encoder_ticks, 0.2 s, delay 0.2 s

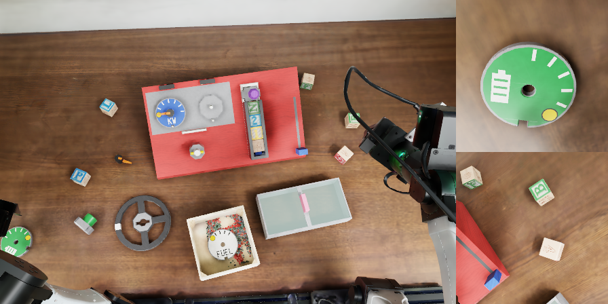R joints -7 62 62 -54 0 33, 289 -286 230, 60 -7 -80, -50 -82 -30, 88. L joints 56 101 69 -58 0 -15, 175 504 64, -1 -2 -100, 96 -29 0, 96. Camera 34 36 895, 36 -2 -93, -4 -100 1
1971,2758,2757,1438,2049,2419,88,2686,3199,2829,1385,2051,1881,96

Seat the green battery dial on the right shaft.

1971,2758,2757,1438,2049,2419,88,2699,3210,2791,1446,2050,1987,97
